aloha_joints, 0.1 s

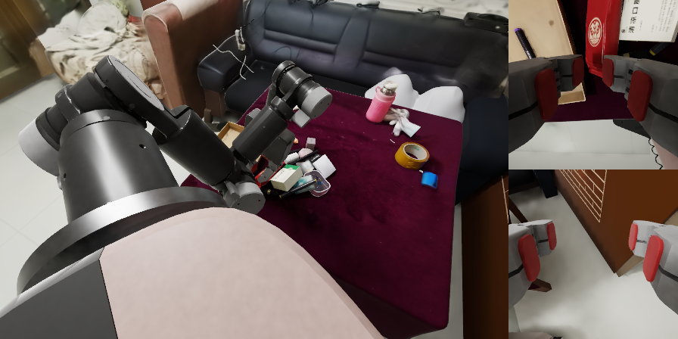R joints -108 91 -112 111 -28 -49 -154, 538 -417 40, 75 -1 -66, -1 -100 1, 106. L joints -115 -104 94 -102 25 131 -12, 327 500 80, -6 16 -99, 27 -95 -17, 32. Torso joints 118. Base. Head 58 52. Camera 42 66 776, 33 52 -79, 85 -53 0
[-2.011, -1.807, 1.636, -1.777, 0.434, 2.279, -0.203, 0.30, -1.892, 1.589, -1.947, 1.933, -0.491, -0.857, -2.693, 1.00, 0.118, 0.000, 0.000, 0.000, 1.012, 0.906]

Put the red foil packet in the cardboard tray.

[-2.012, -1.862, 1.695, -1.768, 0.474, 2.273, -0.230, 0.32, -1.892, 1.589, -1.947, 1.933, -0.491, -0.857, -2.693, 1.00, 0.118, 0.000, 0.000, -0.002, 1.011, 0.906]
